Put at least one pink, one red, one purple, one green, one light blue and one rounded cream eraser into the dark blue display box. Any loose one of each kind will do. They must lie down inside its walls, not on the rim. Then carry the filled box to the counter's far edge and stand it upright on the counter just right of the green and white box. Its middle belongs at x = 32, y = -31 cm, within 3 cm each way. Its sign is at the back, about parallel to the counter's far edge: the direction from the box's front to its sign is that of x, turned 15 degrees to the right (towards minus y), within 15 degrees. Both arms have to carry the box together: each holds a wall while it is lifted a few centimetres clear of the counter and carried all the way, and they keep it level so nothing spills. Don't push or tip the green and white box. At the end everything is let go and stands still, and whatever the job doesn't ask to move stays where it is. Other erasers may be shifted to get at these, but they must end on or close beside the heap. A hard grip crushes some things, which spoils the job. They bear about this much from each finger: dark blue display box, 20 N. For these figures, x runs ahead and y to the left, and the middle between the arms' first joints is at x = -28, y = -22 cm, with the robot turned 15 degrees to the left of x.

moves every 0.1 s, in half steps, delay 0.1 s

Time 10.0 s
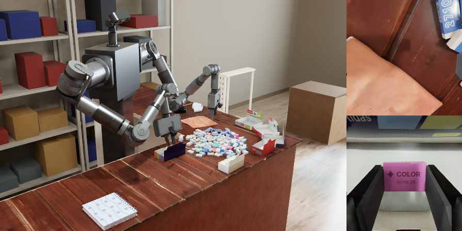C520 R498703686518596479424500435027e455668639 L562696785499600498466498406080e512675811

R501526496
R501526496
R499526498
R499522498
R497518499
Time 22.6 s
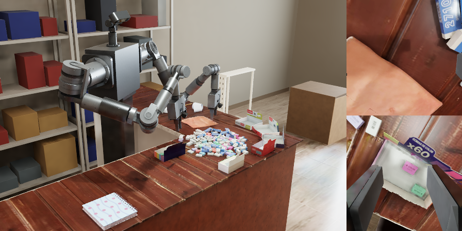C520 R506676685511599497468501405032e472647630 L562696785499600498466498406080e512675811

hold
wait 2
R515504505e498502507
R550518514506502498500e495510521
R583538517508502497500e489518536
R596560508e486522550
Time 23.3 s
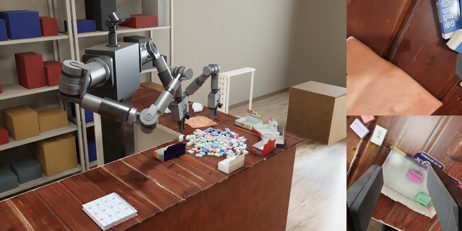C520 R514679686512599498468502405031e471648633 L562696785499600498466498406080e512675811

R586576497499502503500e483522555
R560576489496500506500e485518548
R531554491496498506500e490510531
R508524499e495504515
R501506502
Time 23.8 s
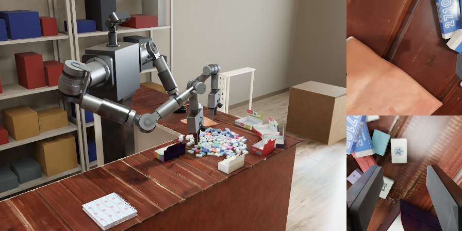C520 R531695684510599496468500405031e468653643 L562696785499600498466498406080e512675811

hold
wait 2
R498508501
R497520503
R497526503
R496526501
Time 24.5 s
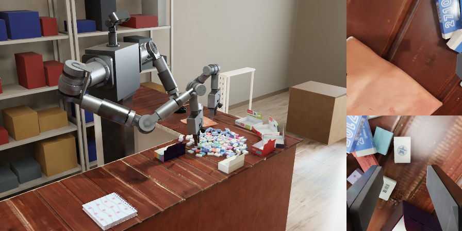C520 R531697685510599497468500405031e467654643 L562696785499600498466498406080e512675811

R496526501
R496526501
R496528501
R496526501
R496526501
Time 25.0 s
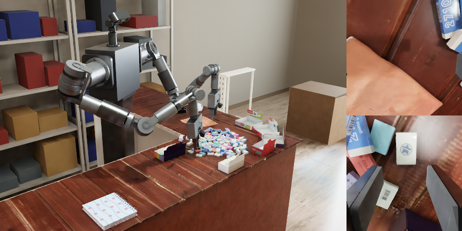C520 R530703686510599497468501405031e464657644 L562696785499600498466498406080e512675811

R496524501500498500500
R497520499
R499516498
R500514500
R500512500
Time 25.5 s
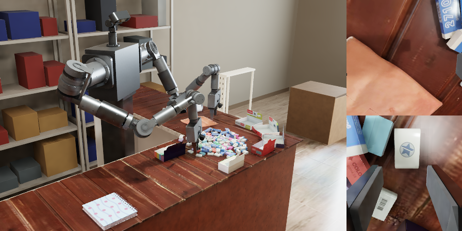C520 R530708687510599497469501405031e463659644 L562696785499600498466498406080e512675811

R497512499
R499512498
R499512498
R500510500
R500510500
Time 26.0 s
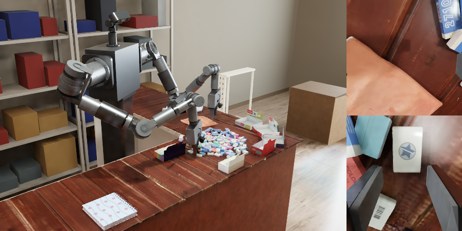C520 R530711686510599497469501405031e462660644 L562696785499600498466498406080e512675811

R499512498
R501508497
R500508494
R503502490
R505502490
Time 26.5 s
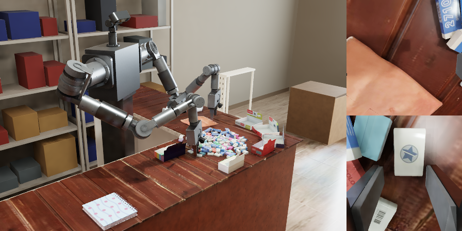C520 R530712687510599498470501405030e462661643 L562696785499600498466498406080e512675811

R505502490
R507504489
R504504492500502500486
R501502496498502501486
R499506485496502501494
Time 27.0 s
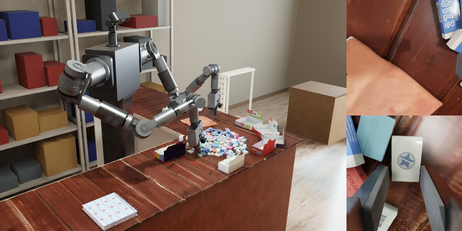C520 R532712686511599499470502405021e462660643 L562696785499600498466498406080e512675811

R500502494
hold
hold
R499488496500502500506
R499476496
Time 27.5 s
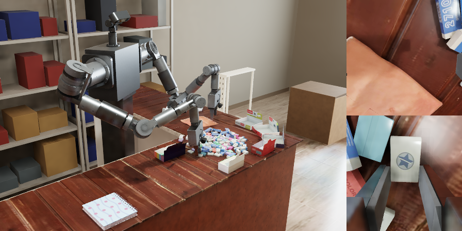C520 R532712685510599498470501405020e463659643 L562696785499600498466498406080e512675811

R501456502
R500438506500502500500
R494434519502518499500
R486436533502530499500
R481440543500532500500
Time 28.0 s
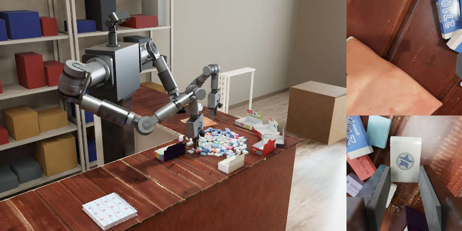C520 R529700686508600496460500409020e465655645 L562696785499600498466498406080e512675811

R482440545500534500500
R480438545503532501500
R479438543503532501500
R482446540503530501500
R485450535500526500500
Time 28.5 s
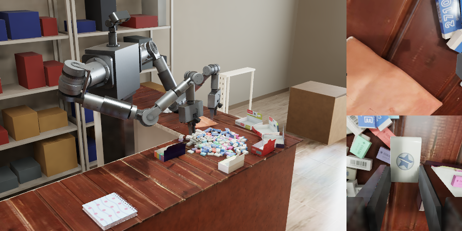C520 R524685697506600496433501426020e468648654 L562696785499600498466498406080e512675811

R496470514497514499500
R506488498
hold
hold
R494506496e496510495
R477524489e485532488
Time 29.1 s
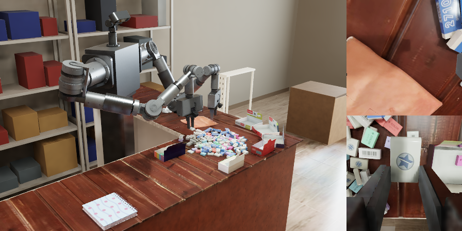C520 R522680701505600495426501432020e471643653 L562696785499600498466498406080e512675811

R452546483500502500500e469562479
R428564477501504502500e453584474
R410572475501504502500e437596473
R400572474501504502500e429598472
R399566479501504502500e426588475
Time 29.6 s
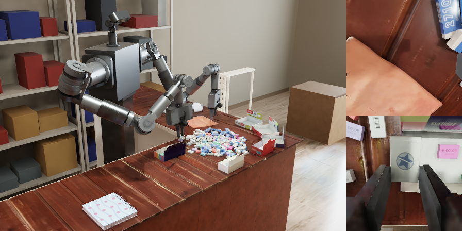C520 R507692696505600495425501434020e462659648 L562696785499600498466498406080e512675811

R413552482e436568480
R441532489e457542488
R475514496e481518494
R496504499
hold
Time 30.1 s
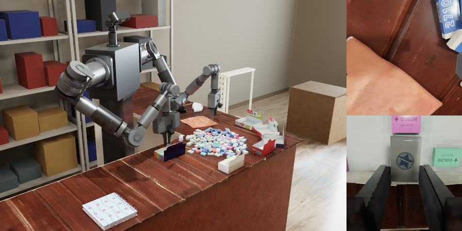C520 R492701693505600495424500435020e451671645 L562696785499600498466498406080e512675811

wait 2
R501510497
R502518495
R501522496
R499524498e501502478
R498524501e503500478
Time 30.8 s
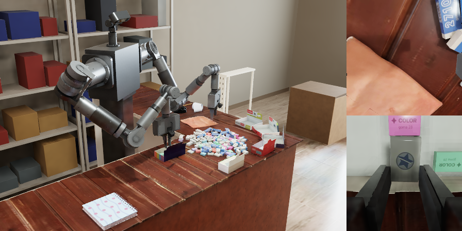C520 R491704692504600495424500435020e450673644 L562696785499600498466498406080e512675811

R501522497
R497522499
R497524499
R499520498
R499516498e504498482
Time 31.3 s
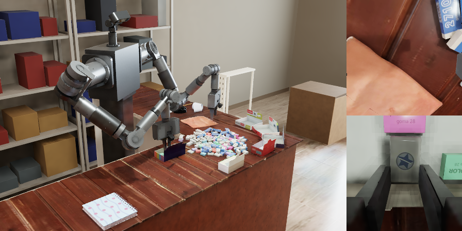C520 R492710693505600495424500435020e449674641 L562696785499600498466498406080e512675811

R500508500500502500514e507496483
R502502495499502498507
hold
hold
hold
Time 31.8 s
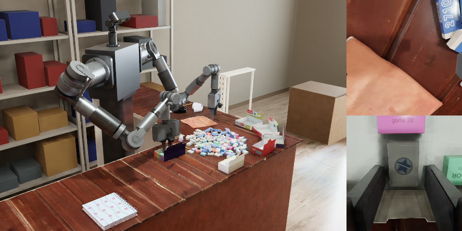C520 R491712692504600495423500436028e450673639 L562696785499600498466498406080e512675811

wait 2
R502488499
R502474499
R509456497500496500511
R518442496500492500511
R533440497499478498500e549452489
R546440498501468497500e555444482
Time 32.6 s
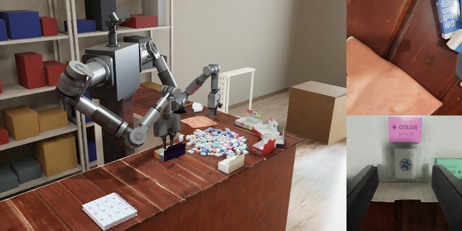C520 R493703691504600495427500432039e455669639 L562696785499600498466498406080e512675811

R553440494499468498500
R553442494499466498500
R551442495499466496500
R549442495499468498500
R545446497499472498500
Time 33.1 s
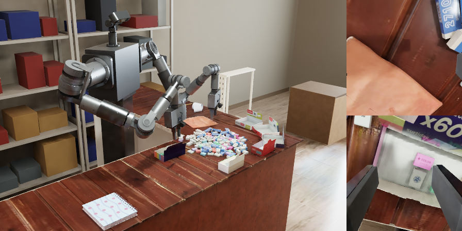C520 R504690690506600496450500414039e466656636 L562696785499600498466498406080e512675811

R543452495499474498500
R525472498499486498500e509482507
R508490499e498502511
R498500505
hold
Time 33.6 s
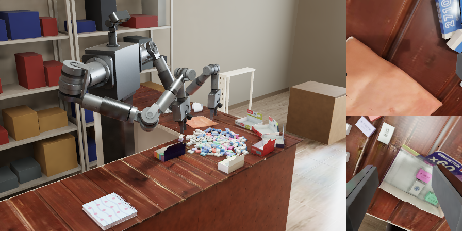C520 R513680690508600498465501406039e471648636 L562696785499600498466498406080e512675811

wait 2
R500500500502498499500e499502498
R504502501502494499500e498502501
R510504503501490502500e499502503
R515506505503486501500e499502504
R518508504502480499500e498504505
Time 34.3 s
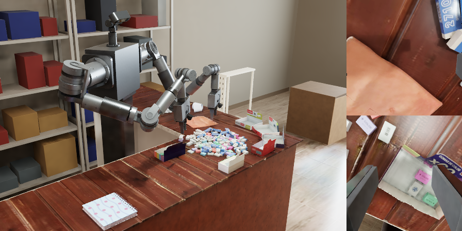C520 R513681690508600499472501404039e471648637 L562696785499600498466498406080e512675811

R521510505502476499500e496504508
R524510507503474501500e496504508
R525512504503472501500e496504508
R529514503504468499500e494506508
R529518503504466499500e494508508
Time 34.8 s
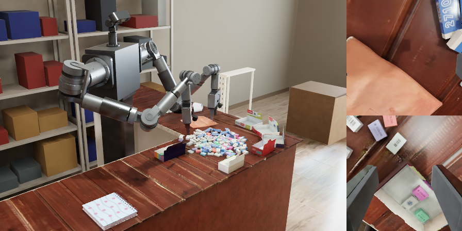C520 R520684691508600502497503400039e471649639 L562696785499600498466498406080e512675811

R529520503502466499500e495506510
R530522500502464499500e496506512
R528524501502462499500e496506512
R527526499499462498500e495506510
R525526498499462498500e495506510
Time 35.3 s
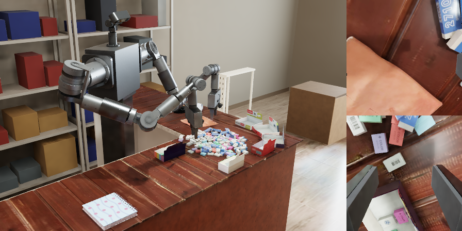C520 R528689691508600506532503405039e469650641 L562696785499600498466498406080e512675811

R522528496499464498500e495506510
R520528495499466498500e494506508
R518528496500466500500e495506510
R516526497500468500500e495504510
R512524498499472498500e496504508
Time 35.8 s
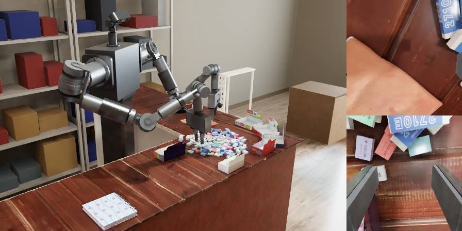C520 R534696689507599508562502422039e468652644 L562696785499600498466498406080e512675811

R511522496499474498500e496504506
R509520495500478500500e496504506
R506516498500482500500e498502505
R504512499500486500500e497502503
R502508499500492500500e499502503
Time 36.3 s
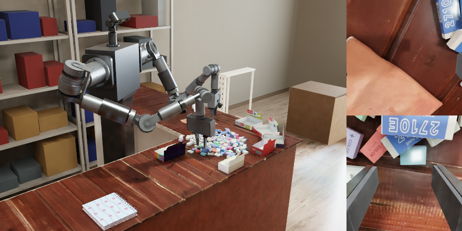C520 R537702688506599508578500437039e467652645 L562696785499600498466498406080e512675811

Re500500500
hold
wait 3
R501508496
R503516490500502500500
R502520487
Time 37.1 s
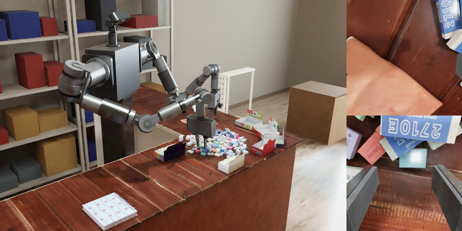C520 R537703689506599509579500439039e467653646 L562696785499600498466498406080e512675811

R500520487
R500520489
R501520491
R501516496
R499512498
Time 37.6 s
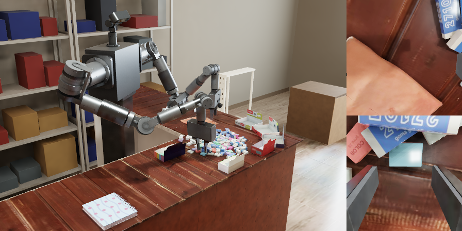C520 R538708686506599509579501438039e466655644 L562696785499600498466498406080e512675811

R498510501
R498512501
R500512500
R499510498
R499510498
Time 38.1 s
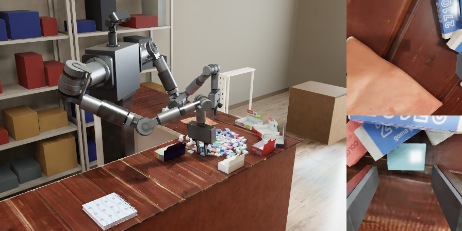C520 R538710686506599509579501438039e465656644 L562696785499600498466498406080e512675811

R500512500
R498510501
R498510501
R501506502
R503502503
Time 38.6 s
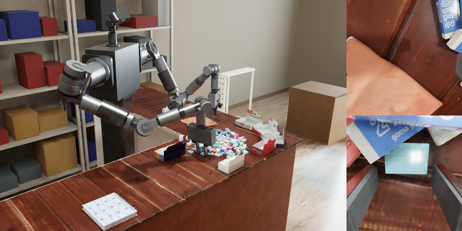C520 R538713686506599509579501438039e465657644 L562696785499600498466498406080e512675811

R503500503
R501500504
R501500502500502500485
R501500502500502500485
R500500500500500500493
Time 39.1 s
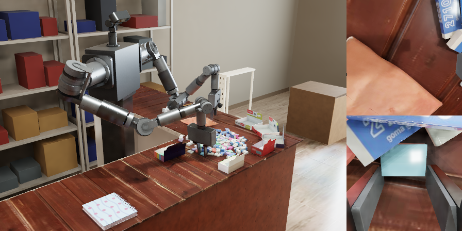C520 R538714686506599509578501438029e465656644 L562696785499600498466498406080e512675811

hold
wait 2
R499498492500500500507
R498496484
R499482485
R499468490
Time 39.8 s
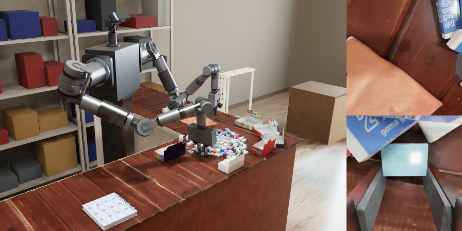C520 R538713685506599509578501438027e465656644 L562696785499600498466498406080e512675811

R493446498499506498500
R487430505499512498500
R475432513501524497500
R462434518501534496500
R456438520501534496500
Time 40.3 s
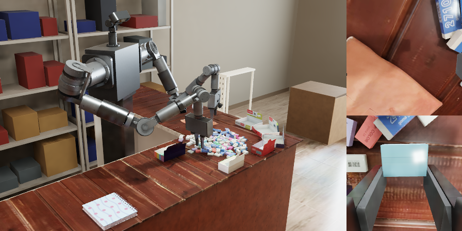C520 R533698685508599507568500427027e465655644 L562696785499600498466498406080e512675811

R454440520501534497500
R454438520501536497500
R455438522501536496500
R459442521501532496500
R462448520501528497500
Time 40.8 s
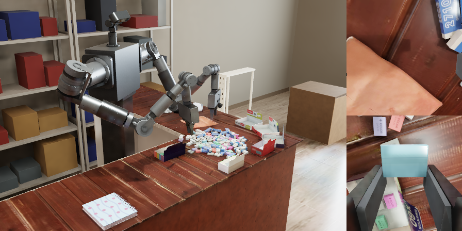C520 R521682689512599503539498408027e464657649 L562696785499600498466498406080e512675811

R479472512501514497500e508490504
R494490508e507494491
R502498495
hold
hold
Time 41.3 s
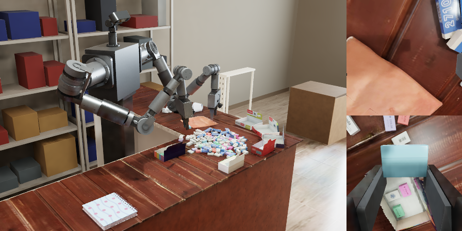C520 R517677692514599503530499405027e464656652 L562696785499600498466498406080e512675811

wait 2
R500502500500502500500e500500500
R496506499500508500500e498504501
R488510496498514501500e495508498
R483516493498522501500e492512496
R478522493500528500500e487518494
